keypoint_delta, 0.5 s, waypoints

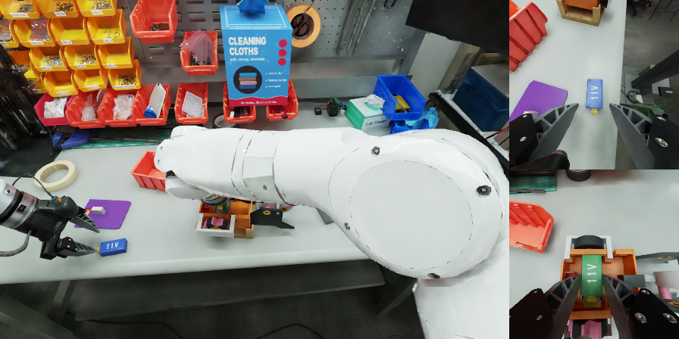R -85 564 434, 4 88 47, 100 0 -7, 31. L -388 603 337, 46 88 9, 21 -1 -98, 47. Camera 658, 0 73 69, 100 0 0

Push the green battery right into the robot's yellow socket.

R500514500533501498470501503 L500500500501500496499500504
